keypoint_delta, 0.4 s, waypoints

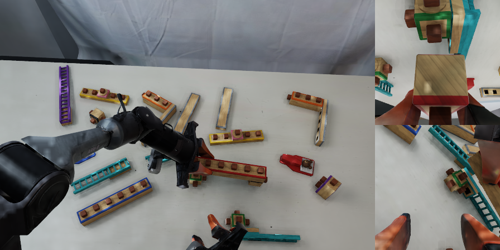R 38 668 165, -27 53 81, 60 -56 57, 44. L 48 663 323, 68 73 -6, 15 -6 99, 31. Camera 758, 0 83 55, 100 0 0

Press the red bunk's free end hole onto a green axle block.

R500500500497503498503497503 L504522502497499467509493529
